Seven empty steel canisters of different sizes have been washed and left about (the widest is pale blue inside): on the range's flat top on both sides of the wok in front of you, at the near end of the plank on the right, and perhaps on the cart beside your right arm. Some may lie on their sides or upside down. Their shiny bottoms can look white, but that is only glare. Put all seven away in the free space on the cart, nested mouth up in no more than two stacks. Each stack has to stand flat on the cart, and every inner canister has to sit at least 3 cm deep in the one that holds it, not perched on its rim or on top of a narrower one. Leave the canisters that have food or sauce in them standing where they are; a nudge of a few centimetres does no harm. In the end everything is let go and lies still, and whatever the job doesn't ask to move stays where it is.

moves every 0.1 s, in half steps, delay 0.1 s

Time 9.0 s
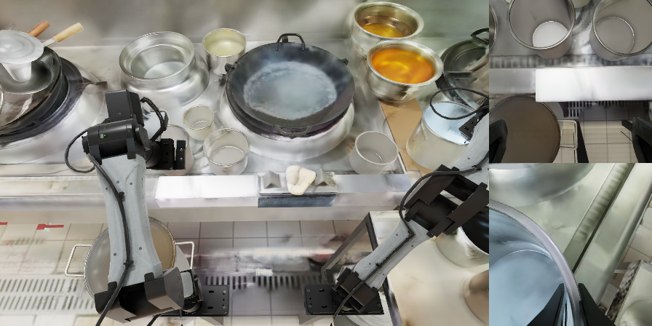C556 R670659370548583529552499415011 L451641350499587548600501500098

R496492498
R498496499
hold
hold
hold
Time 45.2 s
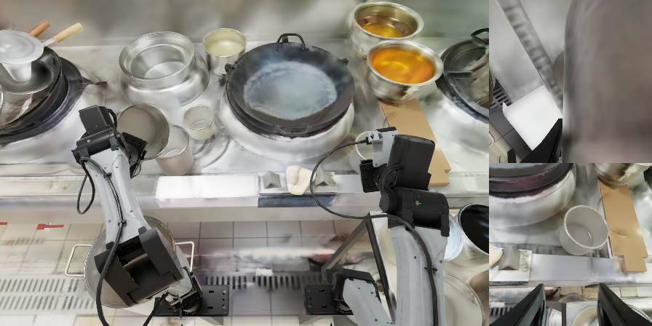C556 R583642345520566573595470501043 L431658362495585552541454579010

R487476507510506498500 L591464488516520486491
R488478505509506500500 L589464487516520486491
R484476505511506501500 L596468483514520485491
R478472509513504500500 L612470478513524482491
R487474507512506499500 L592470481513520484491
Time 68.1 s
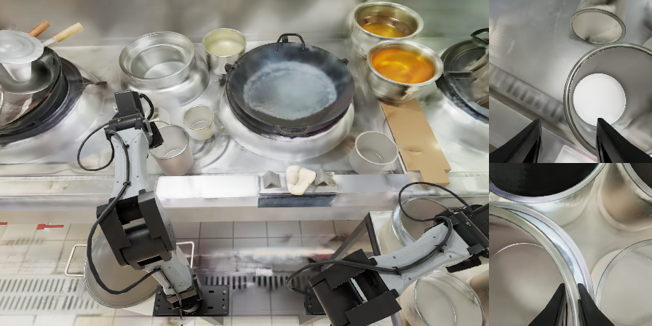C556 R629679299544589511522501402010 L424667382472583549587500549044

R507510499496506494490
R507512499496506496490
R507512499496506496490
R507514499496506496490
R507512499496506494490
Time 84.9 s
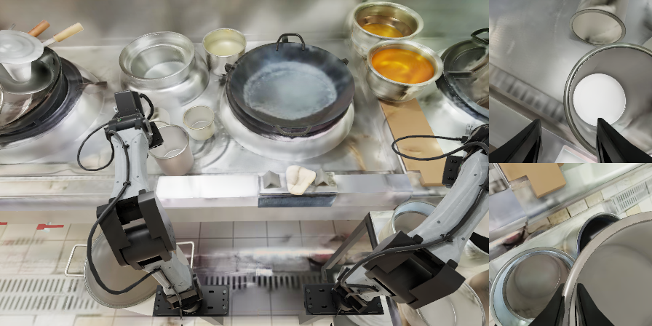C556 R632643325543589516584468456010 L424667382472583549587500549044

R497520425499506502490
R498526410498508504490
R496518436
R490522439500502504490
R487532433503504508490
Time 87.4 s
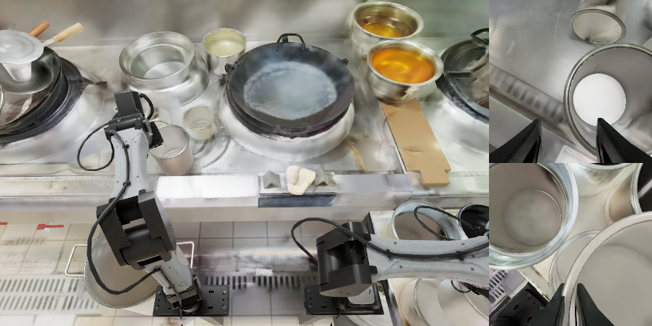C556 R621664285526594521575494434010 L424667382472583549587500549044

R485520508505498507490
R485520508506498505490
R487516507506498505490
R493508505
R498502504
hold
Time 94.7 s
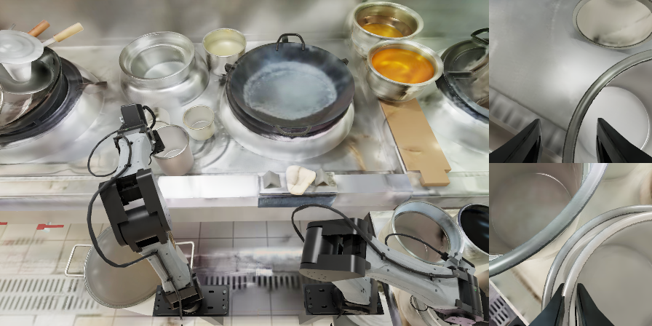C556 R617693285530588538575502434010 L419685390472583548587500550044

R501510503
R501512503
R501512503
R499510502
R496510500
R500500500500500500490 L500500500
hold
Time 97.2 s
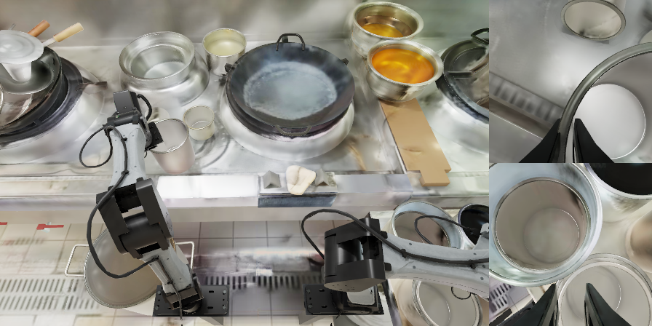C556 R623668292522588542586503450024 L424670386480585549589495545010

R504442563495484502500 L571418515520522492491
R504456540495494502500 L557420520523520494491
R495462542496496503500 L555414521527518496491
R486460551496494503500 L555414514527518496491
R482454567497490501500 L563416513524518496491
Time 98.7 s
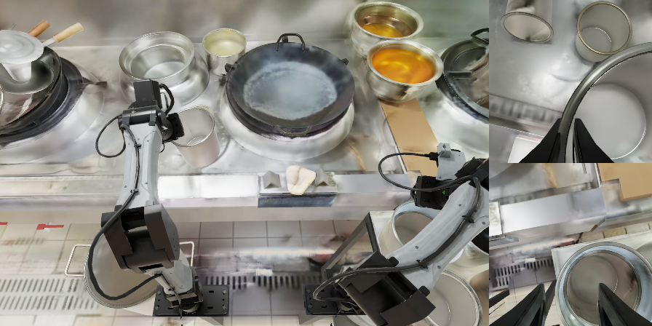C556 R609651330505589545599501487043 L448657385494581558596490524010

R464468545502502496500 L555458492513512497491
R454464555504498496500 L563462491511514496491
R471468539504504497500 L551464492511510496491
R469470536504504497500 L550466489511508496491
R460468540504502497500 L551468488510508498491
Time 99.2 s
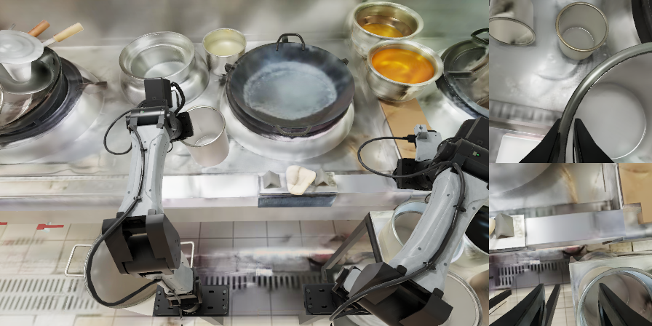C556 R600648340502589545600500495043 L455654384497580560598490518010

R446464549504498496500 L559468485510510498491
R466468537504504497500 L548468488511508496491
R465468534505506498500 L547468488510508498491
R455466536505504498500 L549470487507508499491
R441462542508500497500 L556470486507510499491
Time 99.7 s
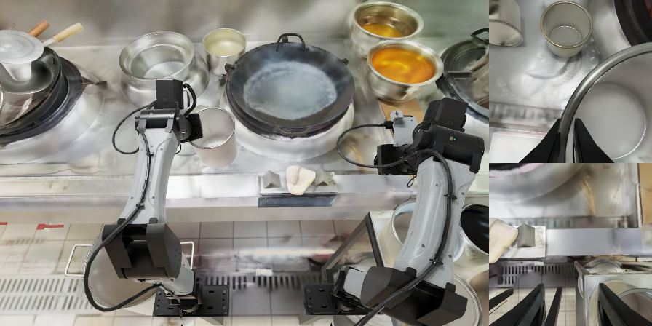C556 R588645349498589546600500504043 L463652381498580561599493512010

R462468532507504499500 L547470490508508497491
R462470528507506499500 L546464489512506499491
R452468529507504499500 L547464486512506499491
R436462535509500500500 L555464485511508501491
R458466526509504500500 L543468486508506497491
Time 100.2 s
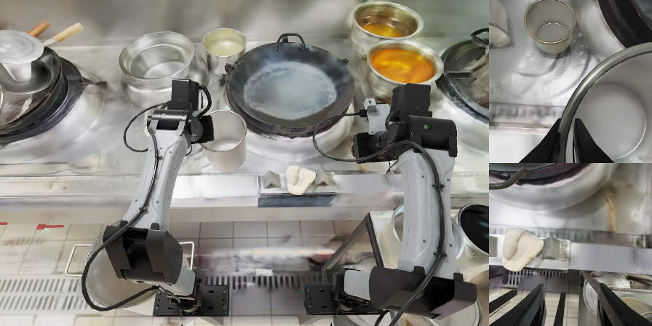C556 R574641356493587548599500514043 L471651379500579561600496506010

R458468521509504500500 L542472488507506499491
R447466521509502500500 L544468488509506500491
R431462526510498503500 L554464487511508501491
R453466521508504502500 L544464488510506498491
R453466517508504502500 L541462489511506501491
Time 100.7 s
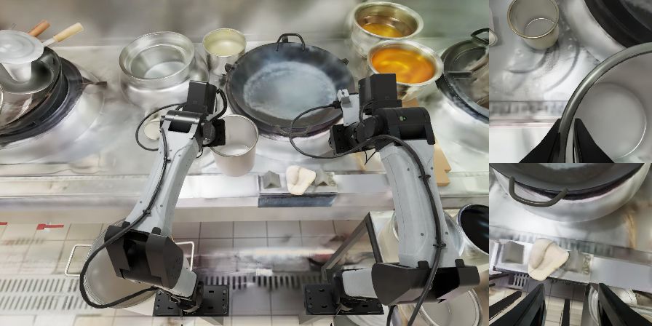C556 R560639361488586550598501522043 L479652376501581559600500499010

R444464514510502503500 L544460488511506501491
R428462513509500504500 L553456488513508502491
R452468512507504504500 L544454493513506500491
R453468508507504504500 L542452496513506500491
R453468504507504504500 L538452496513506500491
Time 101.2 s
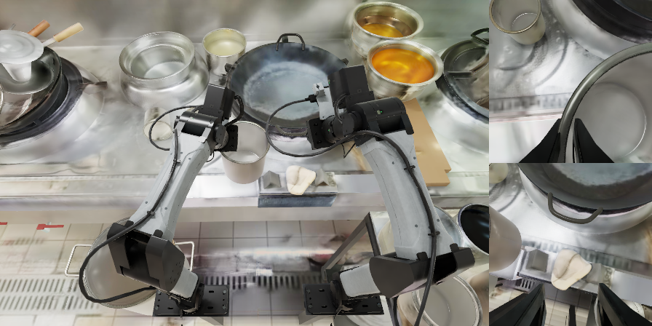C556 R547635363484585551596502528043 L485653373500582557600505493010

R448466501509502504500 L541456498513506500491
R459470502506504505500 L538460499512504499491
R476476504505506503500 L530460502513502497491
R483476503505508503500 L526462506511502496491
R484478501505506503500 L525466508511502496491
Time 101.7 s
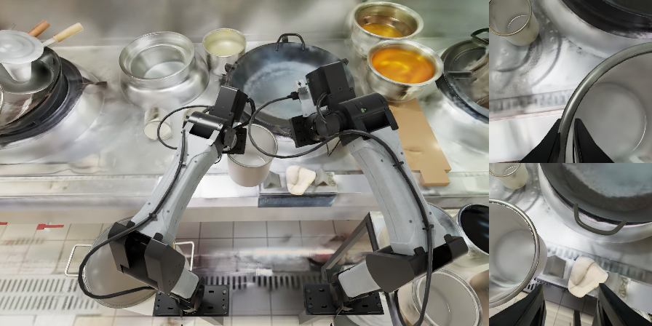C556 R537633363479583552594503533043 L490651370499582557599508489010

R485476499505506503500 L528466507511502496491
R487476500505506503500 L528470507511502496491
R488478501505508503500 L525472508509502496491
R490480502505508503500 L523472507508500497491
R490480502505508503500 L525472508508500497491
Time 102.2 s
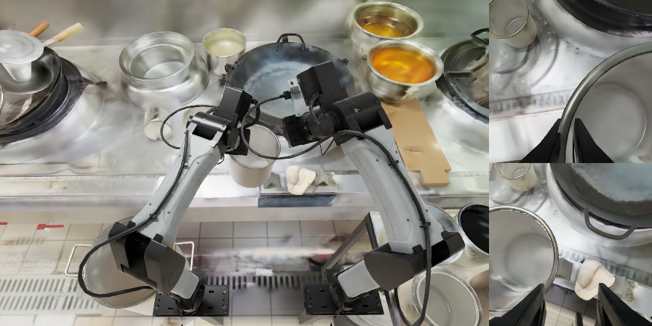C556 R533632363477583552593504536043 L492651370499582558599510487010

R492478503505506503500 L525472508509502496491
R496478503505508503500 L521472511509500496491
R501478503505508503500 L519472512509500496491
R504480502504508502500 L519472512510500494491
R505480503504508502500 L519472512510500494491
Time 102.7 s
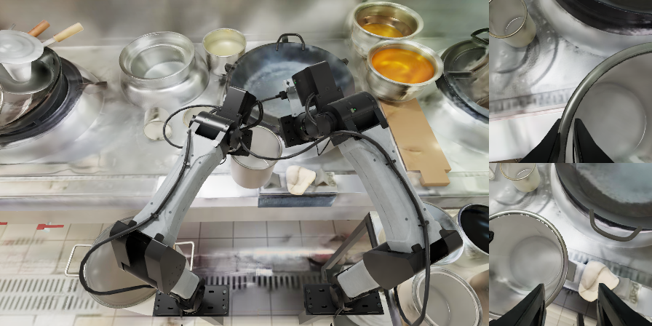C556 R531631363476582552593504536043 L493651369499582558598511487010

R505482503504508502500 L517474511510500494491
R506486501504508502500 L515476510507500495491
R504488500502508501500 L509486509506498496491
R505492498502506501500 L505492507
R503494499
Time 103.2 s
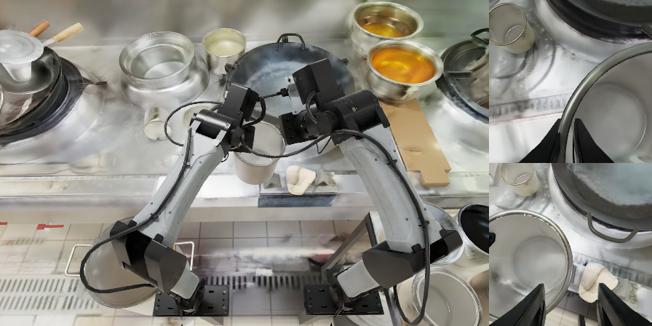C556 R531629363477581554594504533043 L495647371500579561599509487010

hold
hold
hold
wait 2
R496518509
R493536519501498503500
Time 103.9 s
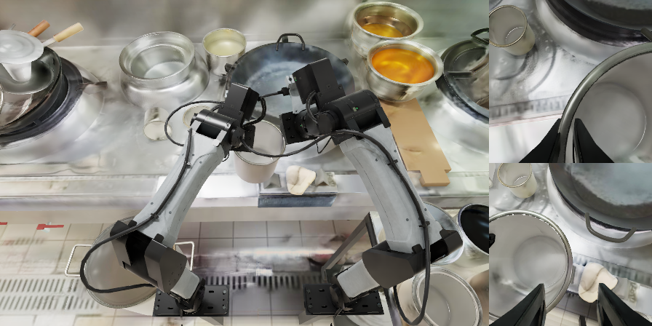C556 R531629364477580555594505532043 L495647371500579561599509488010

R490562524
R491570522496498503500
R494560517496498504500
R495546511
R496536509
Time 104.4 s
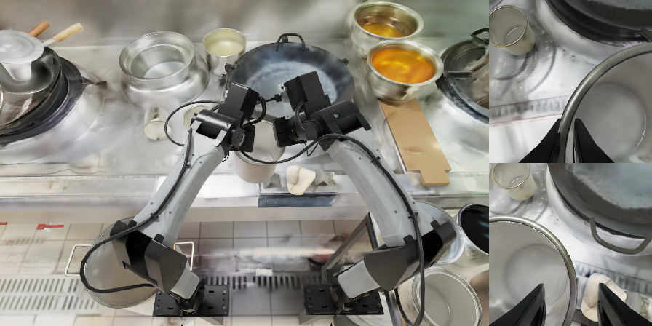C556 R528641370476580555594505533043 L495647371500579561599509488010

R498532508
R499530506
R500526504
R498524504
R498526504
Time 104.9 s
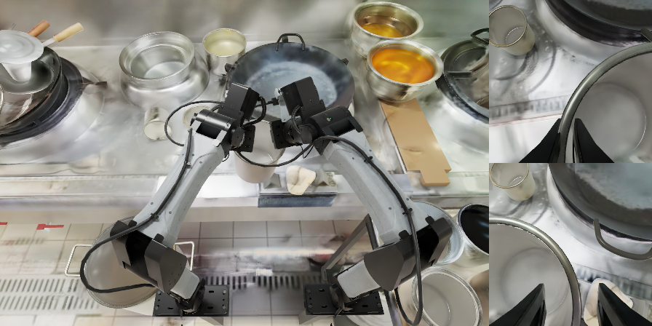C556 R527644372476579556594505533043 L495647371500579561599509488010

R497528505
R496528504
R496526503
R497522501
R500522500
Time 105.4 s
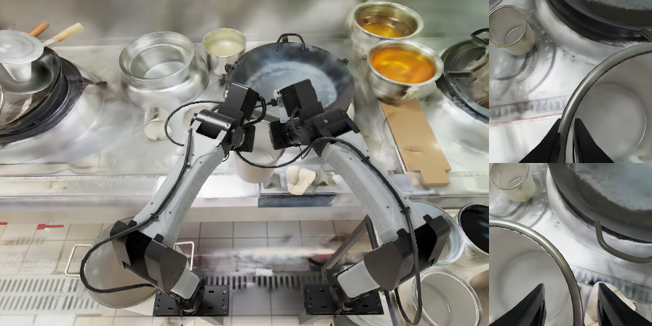C556 R526646373476579556594506533043 L495647371500579561599509488010

R500520500
R500520500
R500520500
R500516500496498500480
R499512502496498500480
R499508502497500501491
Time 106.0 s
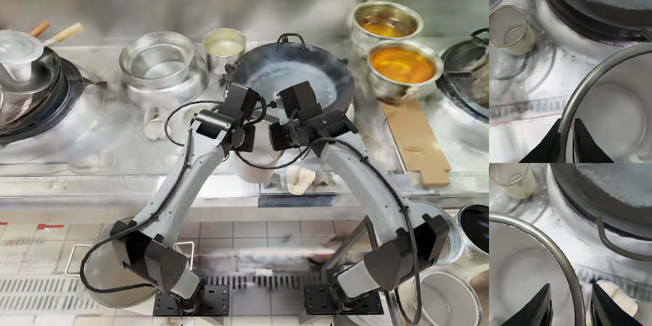C556 R526648373475580555594507533024 L495647371500579561599509488010

R501506503
hold
R504500502
R504500502500500500476
R502500501500500500476
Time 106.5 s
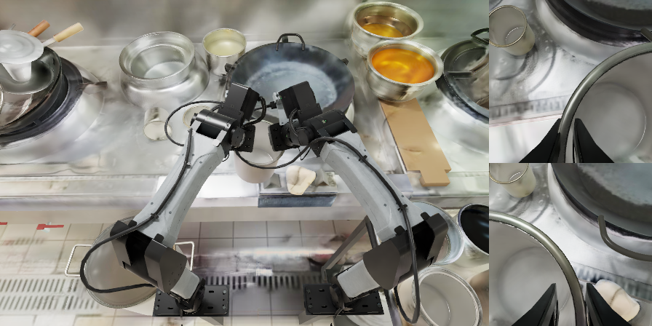C556 R526649373475580554594507533010 L495647371500579561599509488010

R498500499500500500491
R498500499501500498491
R498500499501500498491
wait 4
L501500498498500499517
L501500498498500499517
L500500500498500499513
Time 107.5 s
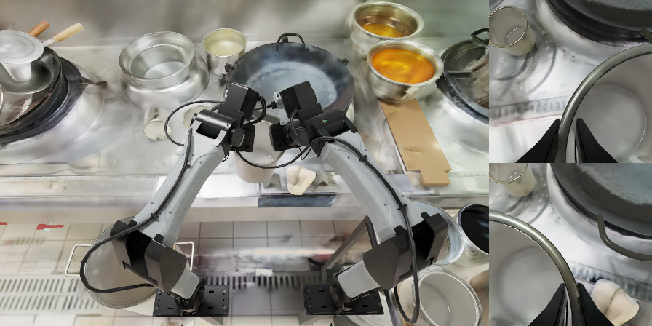C556 R527650373476581553594506533010 L495647371500579561599509488026

R498484499
R495478497504498504491
R495478497504498504491
R495478497504498504491
R495478497504498504491 L498504499
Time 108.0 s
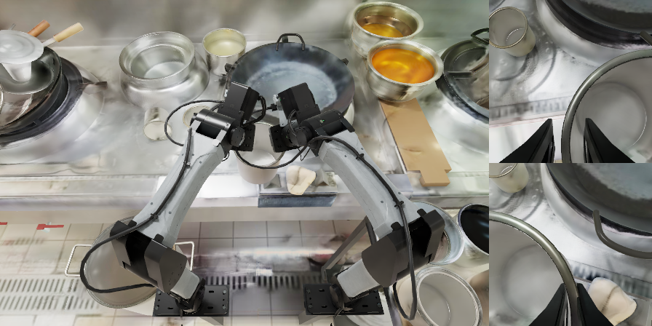C556 R527651373478582553595505532010 L495646371500579562599509488026

R495478497504498504491 L497486487
R495480497504498504491 L498466477
R496480498504498504491 L491446478
R498484499504498504491 L485438481502496496500
R517488488499508502491 L462462508498492495500
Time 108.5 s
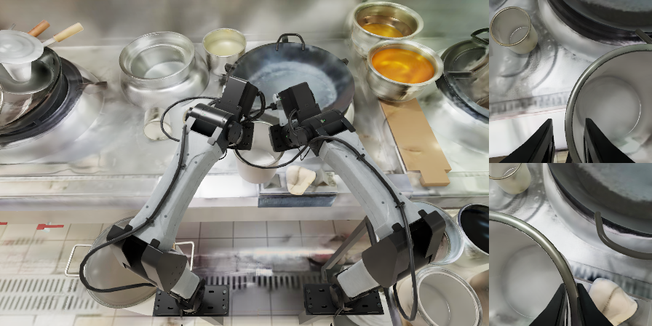C556 R527650373476581553594506533010 L493639367500580561599509488026

R534494477496516498491 L445486535496488494500
R534500481496516498491 L452506534495490497500
R545500482497522496491 L454524538494494499518
R558512478493528492491 L456528543495496497518
R569520470487532489491 L443532556496494498509
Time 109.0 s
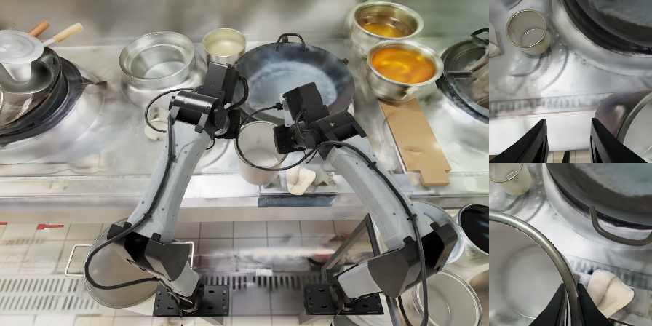C556 R531646367478582553596507527010 L484637374498580560600505496043

R561520481491528491491 L457532546
R568520480491532491491 L461536546497500501500
R576522473489534490491 L457540550498500499500
R588524463487538487491 L447550556
R573522474490532488491 L457554541493500501500
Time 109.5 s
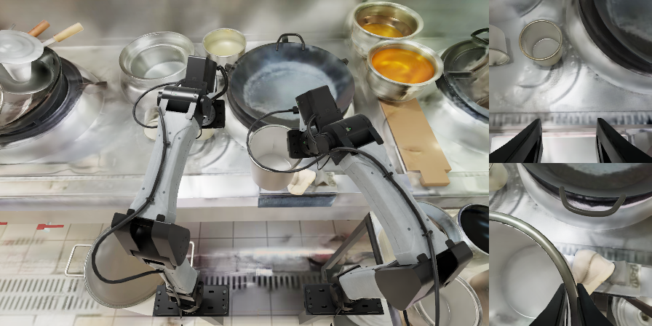C556 R541644360489584552599506512010 L474641385497578562600502502043

R575522475490532488491 L460560540490500502500
R581524471487534489491 L458560544493500501500
R590524463486538488491 L448566555495498502500
R573520474490532488491 L458560539493500501500
R573520474490532488491 L460564536493500501500
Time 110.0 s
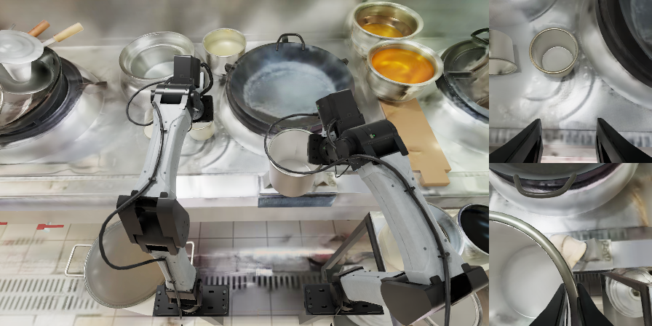C556 R554642352499586551600504495010 L466648396496579562600502505043

R578520470490534488491 L458566544493500501500
R590518463488536487491 L450572551493498501500
R575516471492530489491 L458566539493498501500
R575518471489530490491 L460554540
R577520467489532490491 L457546546500498500500
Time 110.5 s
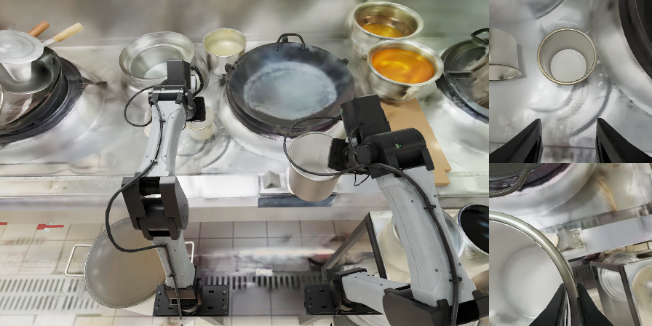C556 R566639345509586550598502478010 L459658405495579561600501507043

R586520463487534491491 L449556553500498500500
R571518471489528490491 L456550543
R572518469488528492491 L458544544502498501500
R576518464488528492491 L459538551506498501500
R586516458487532491491 L453544559506496501500
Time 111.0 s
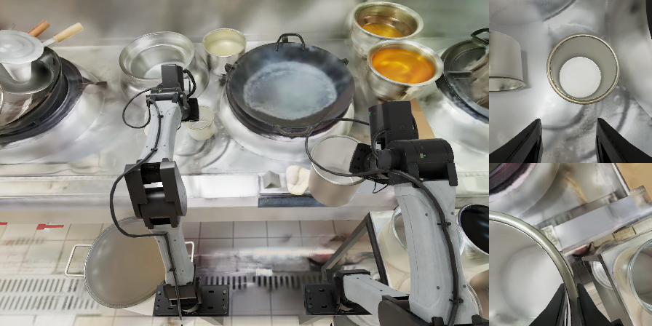C556 R580638337520587546591501459010 L451667415493578562600501510043

R560518470487520494491 L461540538
R559520471487520496491 L466538532
R568520467486522497491 L468528533504498502500
R577518458486526497491 L465526538506498501500
R578516456487526498491 L470524523
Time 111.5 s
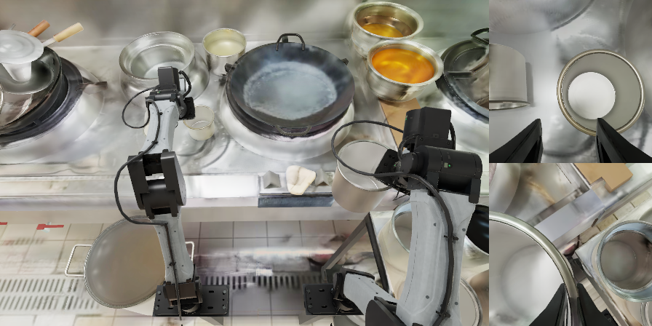C556 R593637329530587540581499442010 L446674423492577563599501513043

R576516455489526499491 L479518512
R569518461490522502491 L487506507
R568518463489522504491 L487500507
R571520462491524504491 L488504505
R565520468493522505491 L489506504
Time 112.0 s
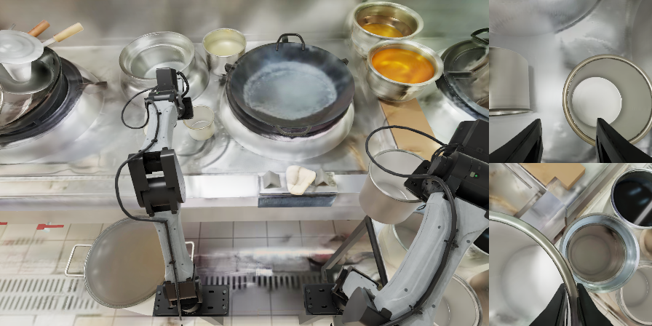C556 R607637318537587531566499425010 L445676424491577563599500513043

R570524468494524508491 L489508504
R575528466495528511491 L493508501
R568528471495524511491 L497504501
R567532469495526511491
R566534466496528512491
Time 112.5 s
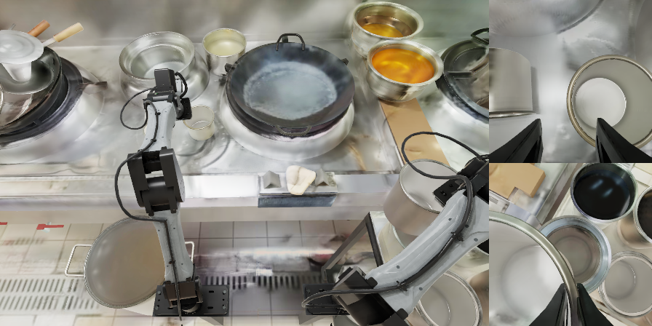C556 R618639309540588524549501413009 L443677424491577563599501513043

R560532470496526512491
R551538474497524514491
R545538478497522514491
R542536479499522515491
R537538480497520514491
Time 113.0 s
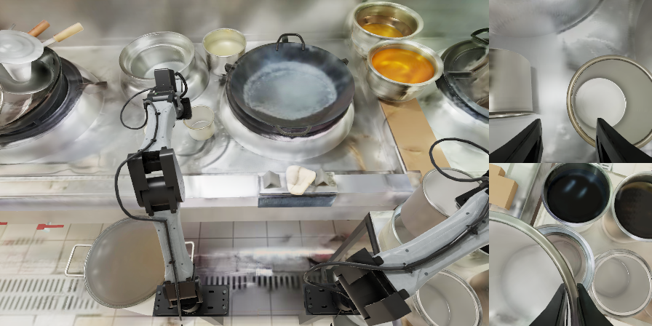C556 R627641303540590517534503406009 L443677425491577563599501513043

R530534488498516513491
R526530488499514511491
R524532488499514511491
R527534487499514511491
R526538488498514513491
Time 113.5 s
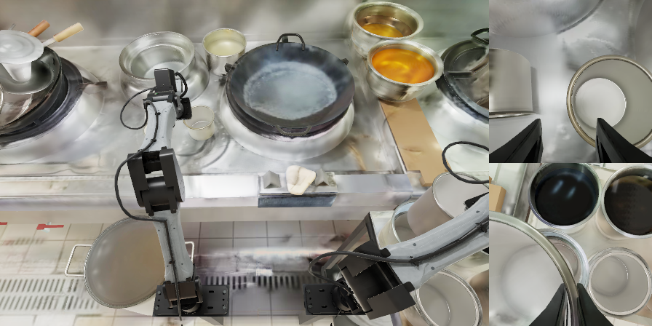C556 R630642301541590515527504404009 L443677425491577563599501513043

R524540488497514514491
R521540490497512514491
R518536491498510513491
R514534494496508512491
R512534495496506512491
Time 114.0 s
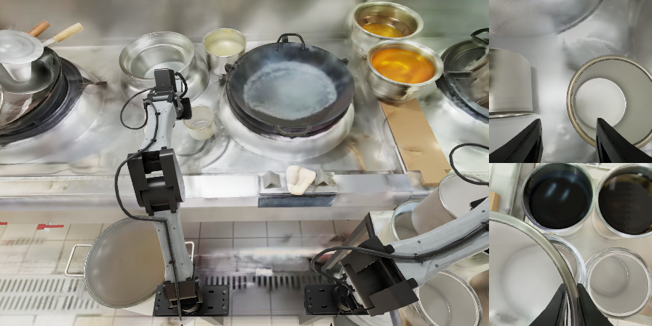C556 R631643300540591514522505403009 L443677425491577563599501513043

R512534495496506512491
R512534495496504512491
R509532496496504512491
R504524497498502508491
R501514498
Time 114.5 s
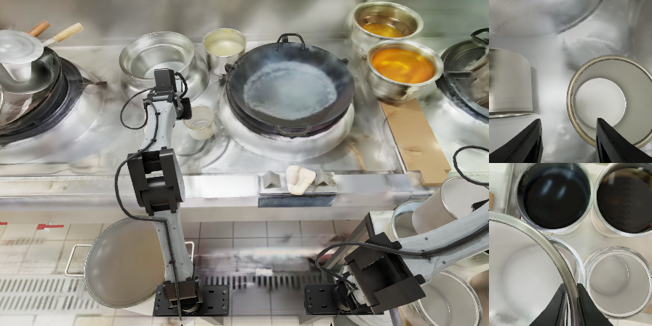C556 R633647299536592512520505402009 L443677425491577563599501513043

R499506497
hold
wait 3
R499500502 L498506504
R497502501 L497510505
R497504501499500502491 L496516507
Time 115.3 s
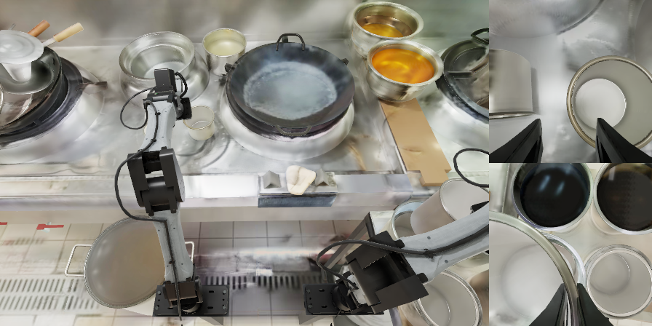C556 R633648299535593512519505402009 L443676425491577563599501513043

R497504501 L496522509
R497506501 L496528509
R497508501 L495532511
R497506501 L495526511
R497502501 L495522511
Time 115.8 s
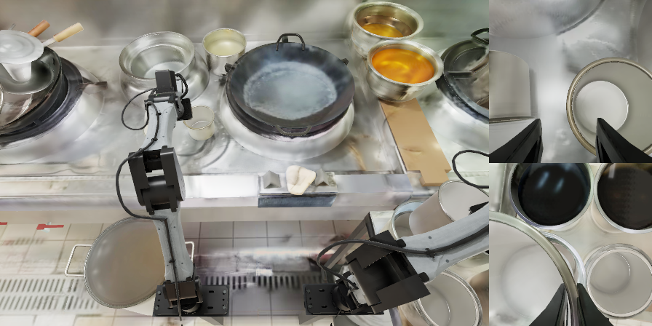C556 R633650299534593512519505402009 L443680426491577563599501513043

R497502501 L494518513
R496502500502500501491 L494518513
R496502500 L493520514
R496502500 L493520514
R496504500 L493518514
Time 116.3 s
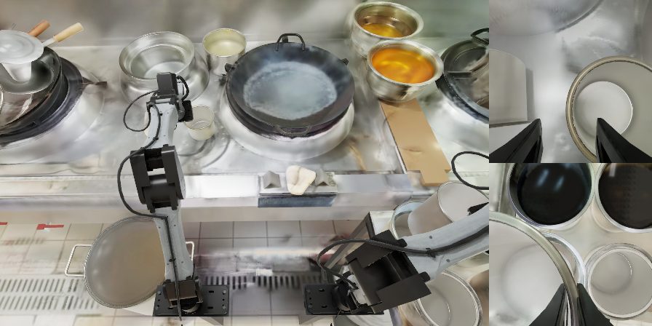C556 R633652299533594512519506402009 L443683428491578563599501513043

R496502498 L493516514
R496500498 L492514516
R496500498 L492514516
R496502500 L492514516
R496500500 L493510514
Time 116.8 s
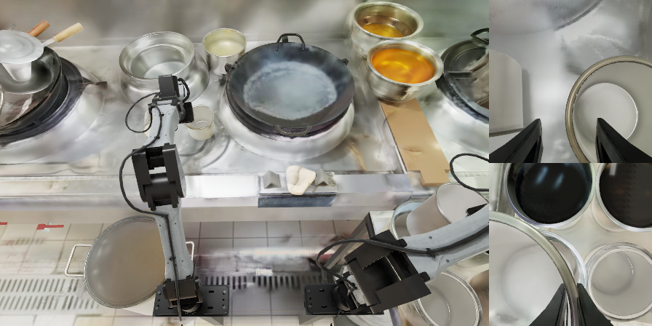C556 R633653299533594512519506402009 L443687430491578562599501513043

R496500500 L493510514
R496500500 L493510514
R496502500 L493514514
R496504500 L495518515
R496504500 L495518515
